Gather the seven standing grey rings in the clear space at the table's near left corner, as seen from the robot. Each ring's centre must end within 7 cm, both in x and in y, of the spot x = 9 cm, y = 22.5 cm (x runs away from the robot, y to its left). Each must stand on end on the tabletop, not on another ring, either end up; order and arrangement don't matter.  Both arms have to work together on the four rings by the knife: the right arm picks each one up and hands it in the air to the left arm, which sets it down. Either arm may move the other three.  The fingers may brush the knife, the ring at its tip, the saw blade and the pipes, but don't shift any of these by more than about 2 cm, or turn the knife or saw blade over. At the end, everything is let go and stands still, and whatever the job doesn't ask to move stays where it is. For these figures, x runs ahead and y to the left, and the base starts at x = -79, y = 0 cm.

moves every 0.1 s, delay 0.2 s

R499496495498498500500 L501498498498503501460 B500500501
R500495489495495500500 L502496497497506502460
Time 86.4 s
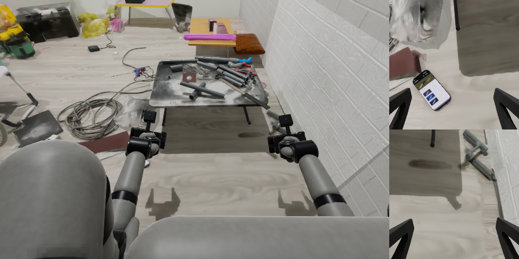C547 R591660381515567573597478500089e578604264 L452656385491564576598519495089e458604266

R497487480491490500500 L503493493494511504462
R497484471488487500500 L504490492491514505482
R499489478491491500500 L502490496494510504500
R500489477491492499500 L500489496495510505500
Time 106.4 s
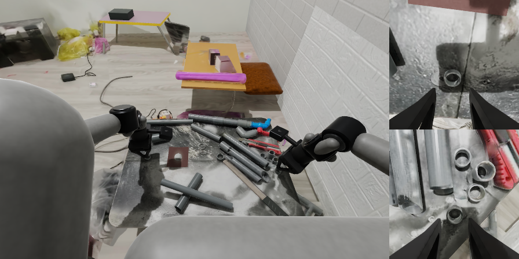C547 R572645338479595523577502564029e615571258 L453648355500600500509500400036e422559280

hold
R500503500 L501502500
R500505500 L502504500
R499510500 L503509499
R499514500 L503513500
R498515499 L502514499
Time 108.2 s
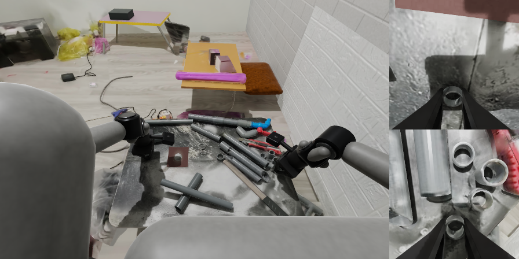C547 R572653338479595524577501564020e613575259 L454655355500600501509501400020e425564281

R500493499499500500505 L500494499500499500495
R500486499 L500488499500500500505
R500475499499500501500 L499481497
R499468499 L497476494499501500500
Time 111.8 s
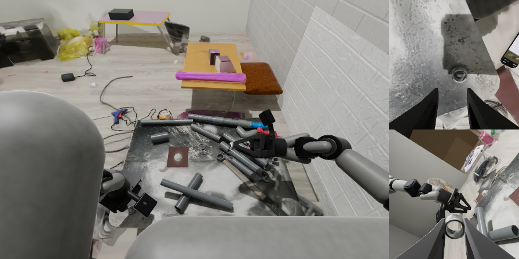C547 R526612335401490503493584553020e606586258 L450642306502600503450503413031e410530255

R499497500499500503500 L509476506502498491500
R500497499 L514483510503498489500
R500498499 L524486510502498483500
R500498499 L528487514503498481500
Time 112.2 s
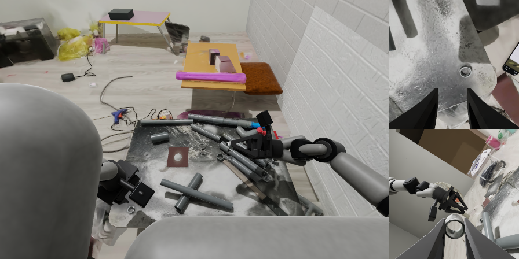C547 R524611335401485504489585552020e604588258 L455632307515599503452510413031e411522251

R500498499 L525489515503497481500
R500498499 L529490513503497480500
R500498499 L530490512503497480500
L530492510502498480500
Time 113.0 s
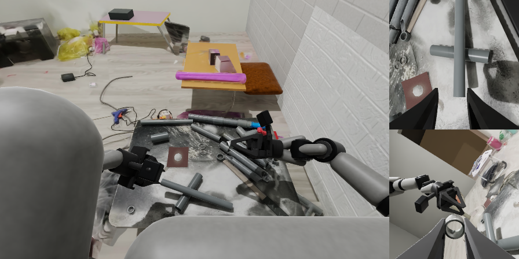C547 R524610335401483504488585552020e604588258 L477623317564576512470539413032e410528256

L532488514503498480500
L532485518504498479500
L531491511502498479500
L529494509501498480500
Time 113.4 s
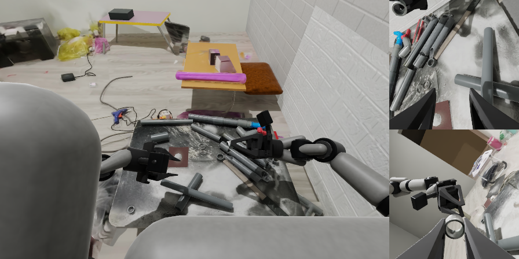C547 R524610335401483504488585552020e604588258 L489619322583554517485549414036e411537261

L531490512502498479500
L531489513502498479500
L531491511502498479500
L530492510502498481500
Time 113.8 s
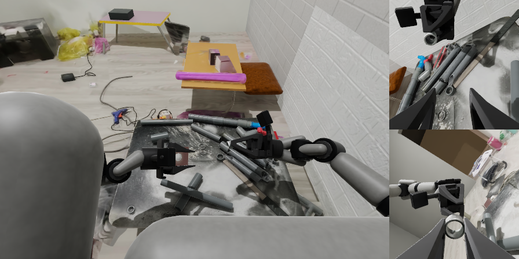C547 R524610335401483504488585552020e604588258 L500615327594528520502554416036e413551266

L527493509501498485500
L520495506500499490500
L516496505500499494500
L513498505500499497500
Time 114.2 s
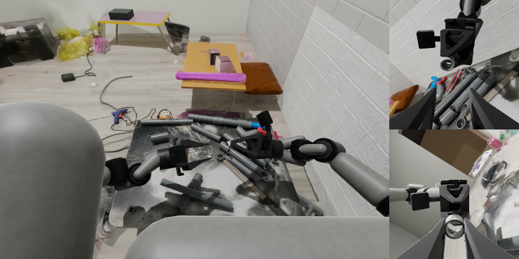C547 R524610335401483504487585552020e604588258 L510613330597506523516554417036e418564269

L512498505500500498500
L508501505
L507502503
L507502502
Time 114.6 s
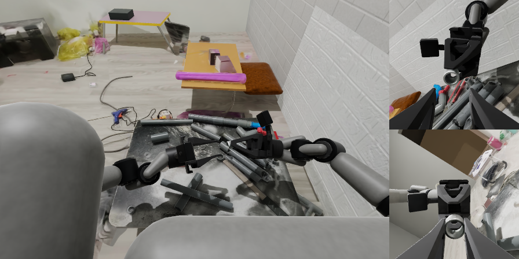C547 R524610335401483504487585552020e604588258 L516611332597499523520554418036e420569270

L508502502
L508502501
L507501501
L506502501
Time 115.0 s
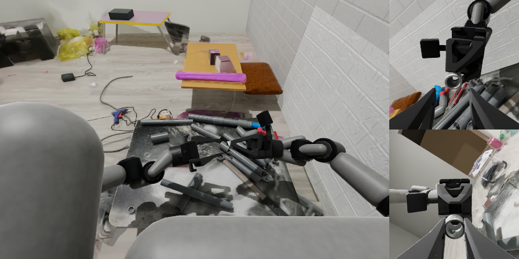C547 R524610335401483504487585552020e604588258 L519611333597499524521553418036e422570271

L504502500
L502502500
L501503499
L501503499
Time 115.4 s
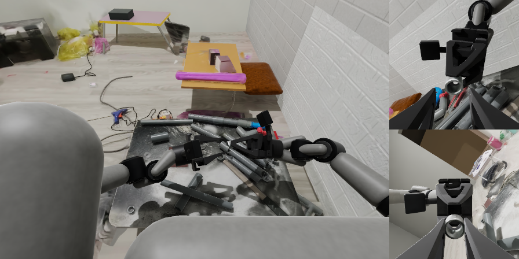C547 R524610335401483504487585552020e604588258 L520611334597498524521553418036e422571272

L501502499
L501502499
L500502500
L500503499
L501502499
L501502499
L501502499
L501502499
L500502499
L500502500
hold
L503500500
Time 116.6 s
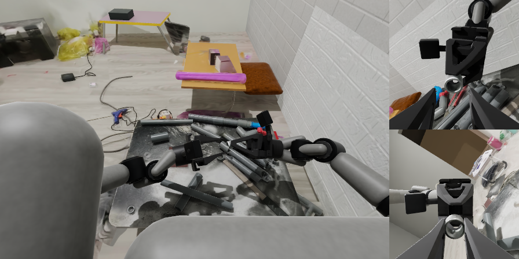C547 R524610335401483504487585552020e604588258 L520611334597499524521553418036e422571272

L506500500
L509500500
L511500500
L509500499
L507500499
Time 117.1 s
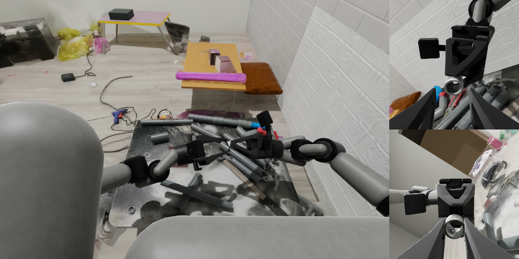C547 R524610335401483504487585552020e604588258 L522611335597500524521553418036e423572272

L504501498500500500495
L503500498500500500495
L502500499500500500490
L501500499500500499490
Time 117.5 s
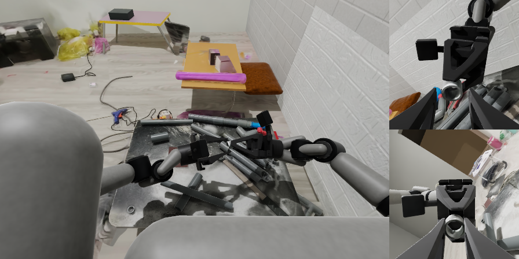C547 R524610335401483504487585552020e604588258 L524612335597500524520554418033e424573273

L501500499500500499490
L501499499499500499490
L502499498500501499490
L501500498500501500495
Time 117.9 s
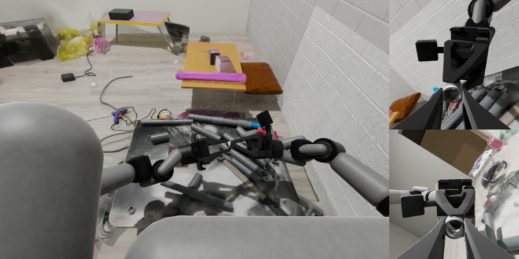C547 R524610335401483503487585552020e604588258 L524611335597500524520554418020e424573273

L502498498500500499495
R500500500500500500514 L502498499500500499495
R500500500500500500510 L501500499499500500505
R503500501500500500506 L498501498
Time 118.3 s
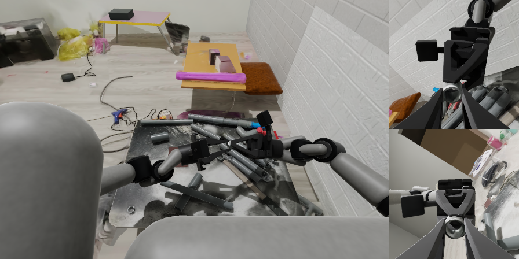C547 R524610335401483503487585552022e604588258 L524611335597500524520554418020e424573273

R505500501 L495501497
R510501503 L491500495
R514502505500501498500 L487500494500501501500
R518506506501502491500 L478503492498501507500
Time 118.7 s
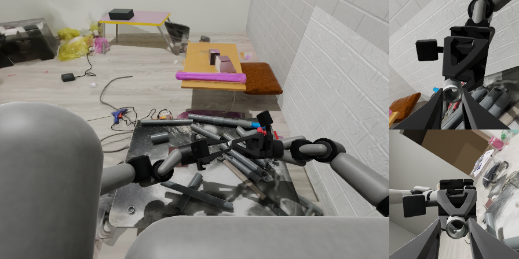C547 R524610335402482503486585552030e604588258 L524611335597500524520554418020e424573273

R520508506501502485500 L472504489497502513500
R520510506502503481500 L466506489497502518500
R519508506502503481500 L462507491498501520500
R512506504501502488500 L475505493498501513500
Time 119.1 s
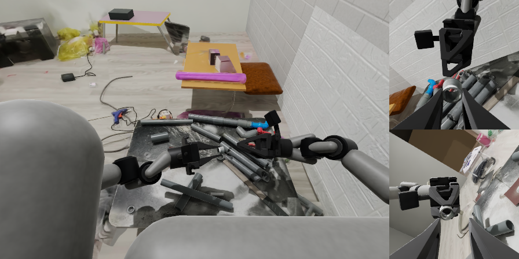C547 R532614337400495506499586552030e607584257 L515613330597511522513554417020e419564270

R513507504501502487500 L475505493498501513500
R515509505502502483500 L471507489497502516500
R513506504502502487500 L477503492498501512500
R513506505502502486500 L473505494498500514500
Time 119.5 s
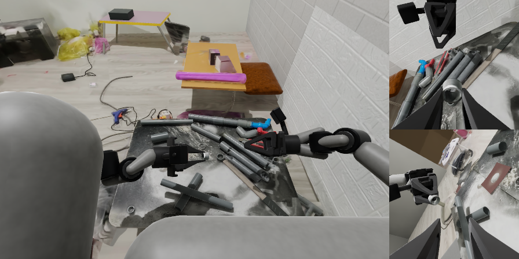C547 R537617338402515510518584552030e611580257 L505616327593532520500553415020e414551267

R516510505501503482500 L470508488496501517500
R513506503501502487500 L478502491498502512500
R513504506502502487500 L472504494499501514500
R516509505502502483500 L469507489497502517500
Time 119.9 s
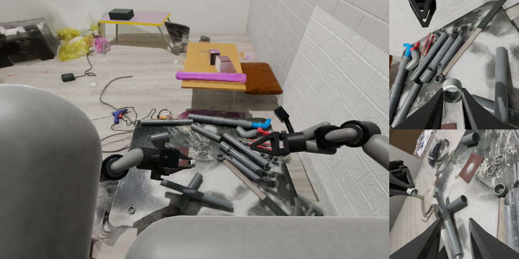C547 R542621339406533513535578552030e614576257 L496618324586548517490549413020e411542264

R512505504502501488500 L478503491498502512500
R513505505502502487500 L473504494498501514500
R518510506502503482500 L469507488497501517500
R513506504502502487500 L478503491498501512500
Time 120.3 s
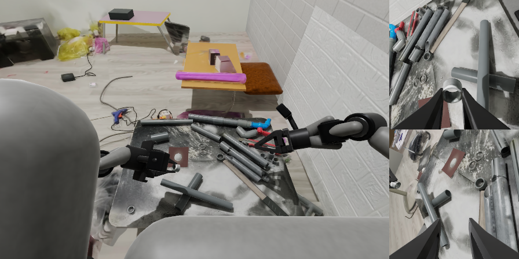C547 R547623341414549516550570551030e615572258 L484620321575565515479544413020e411532259

R513505505502502487500 L473504492498501513500
R517509505501502482500 L469506488497502517500
R513506504501501486500 L479503491498501512500
R512503507503501487500 L474503492498500513500
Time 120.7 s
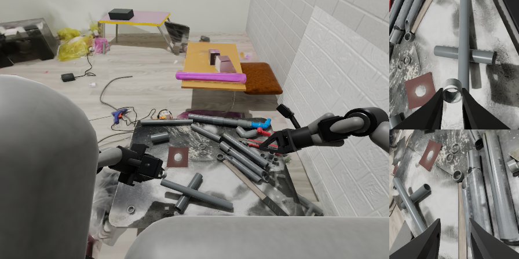C547 R553627343427565519565558550030e616571259 L474623317561579511469536412020e411526256

R517508507503503483500 L470506488497502517500
R511505505502502488500 L477503491498501513500
R510504505502501488500 L475503493498501513500
R515507506502502483500 L470506488497502516500
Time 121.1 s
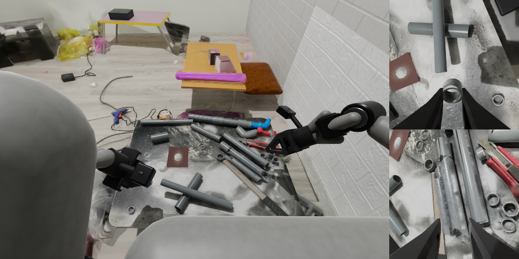C547 R559630344442579522577543548030e616570261 L464625314544589508461527412020e411521252

R510504506502502488500e494508505 L476504490498500512500
R509503507502501489500 L478509491498500511500
R514505507502502485500 L475515490497501514500
R512506505502502487500 L476516490497501513500
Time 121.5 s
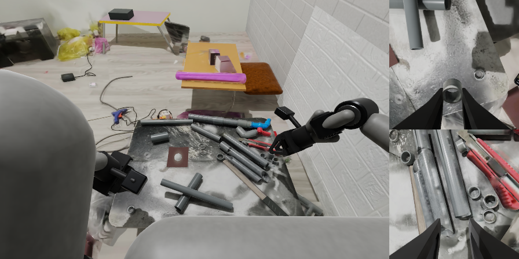C547 R564633345458587524584528546030e614571262 L454628311528596505456518412020e412519250

R511505507503502489500 L481520490497501511500
R513508506502502487500 L480528489497501511500
R512509505501502488500 L484529488497501509500
R508509505501502492500 L489528490497500506500
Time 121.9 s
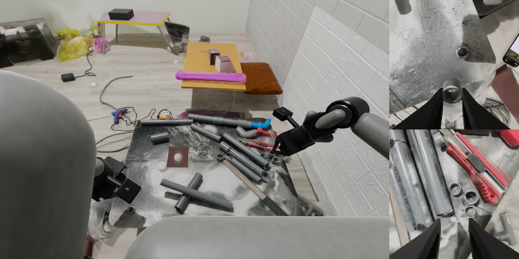C547 R569636347474593527589512545030e612574264 L444634309509599504452508413020e412520251

R507509504501501495500 L494525494498500504500
R505510502501501496500 L498523495
R504506503501501497500 L500515495
R501506504 L500512497
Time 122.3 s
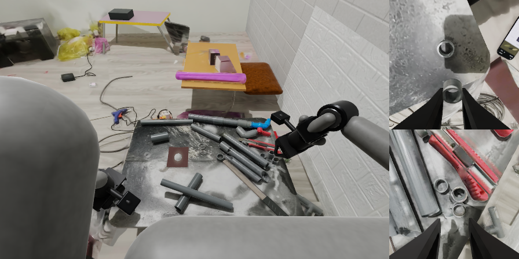C547 R571640347484595527590503543030e610576265 L440644307501600502451502413020e411526254

R501508503 L500511499
R501506503 L501511499
R501504504 L501509499
R500505503 L500508500
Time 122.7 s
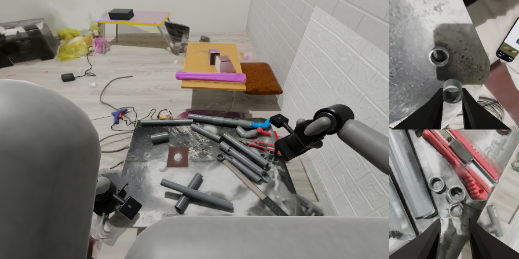C547 R572643347486595527590501543030e609577266 L440649306501600501451501413020e411530256

R500506503e496508498 L500508500
R499505503e496509498 L500508501
R499505501 L500507501
R499504499 L500503502
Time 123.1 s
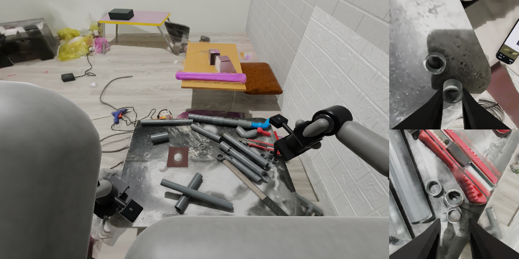C547 R572644348486595528590501543030e608578266 L440652305501600500451500413020e411532257

L500502501
L500502501
L500502500
L500502500
L500502501
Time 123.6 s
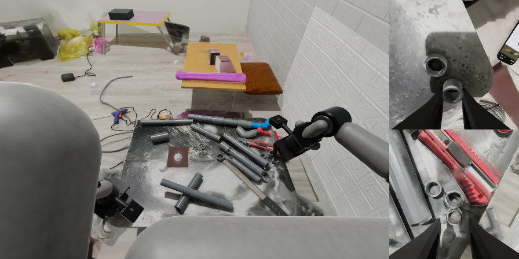C547 R572645348486595528590501543030e608579265 L440653305501600500451501413020e411533257

L500502500
L499502500
L500502500
L500502500
R500502500 L500502500500500501514
R500505499 L500502500500500501512
R500510499 L500491499499499500508
